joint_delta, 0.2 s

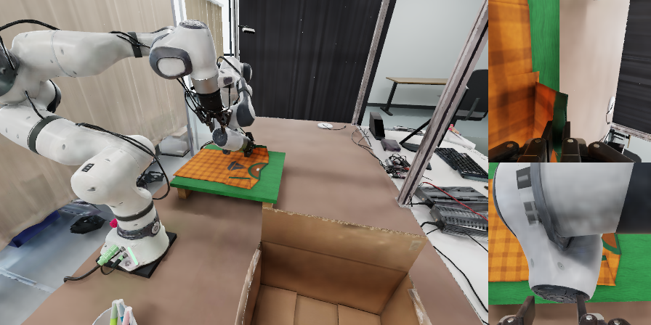R joints 8 -65 32 -153 48 99 -70, 166 -219 371, 0 35 -93, 100 0 0, 44. L joints -74 48 -3 -78 28 67 104, 241 91 171, 21 86 -47, -4 49 87, 12. Camera 456 -922 649, -22 84 -49, 97 25 0

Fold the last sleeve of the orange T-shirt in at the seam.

R500500500500500500500499 L498510502511504496500488
